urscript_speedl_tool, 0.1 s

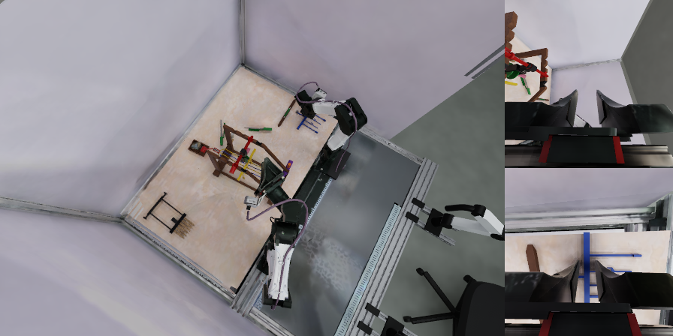R 345 1277 720, 38 76 53, 81 0 -58, 32. L 47 810 252, -61 -8 78, 17 -98 3, 38. Camera 1298, 1 96 28, 100 -1 0

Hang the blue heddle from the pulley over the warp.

speedl(in_tool([0.000, -0.005, -0.003, 0.00, 0.00, 0.00]), a=5) # right
rq_move(165) # right
speedl(in_tool([0.000, 0.000, 0.000, 0.00, 0.00, 0.00]), a=5) # left
rq_move(146) # left
